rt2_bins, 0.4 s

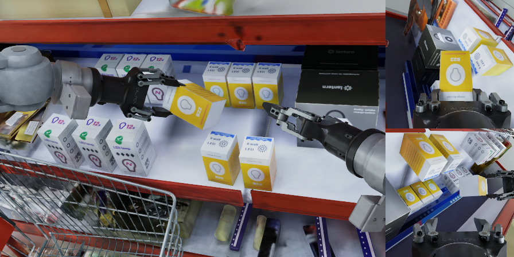R 531 -134 220, 71 67 -19, -44 65 63, 71. L 591 66 196, 48 -66 -58, -44 39 -81, 54. Camera -3 -188 705, 68 28 -68, 20 -96 -20

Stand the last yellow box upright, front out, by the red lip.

0 112 101 125 122 133 121 72 122 138 127 171 94 110 130
